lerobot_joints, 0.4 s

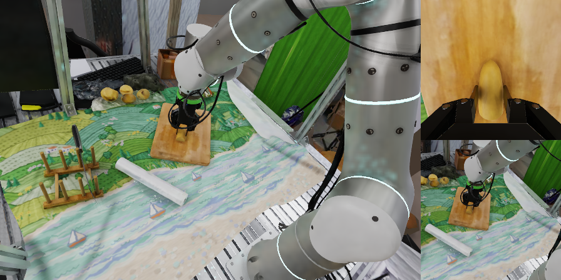R joints 10 -35 -3 110 2 54 43, 597 -30 34, 0 0 -100, -60 -80 0, 35. Camera 33 411 730, 48 -53 -70, -55 -80 23
{"j1.pos": 10.4, "j2.pos": -35.3, "j3.pos": -2.8, "j4.pos": 110.3, "j5.pos": 1.9, "j6.pos": 54.2, "j7.pos": 42.9, "grip.pos": 37}

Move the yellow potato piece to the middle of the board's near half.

{"j1.pos": 8.3, "j2.pos": -31.4, "j3.pos": -3.2, "j4.pos": 110.9, "j5.pos": 1.7, "j6.pos": 50.8, "j7.pos": 40.5, "grip.pos": 0}
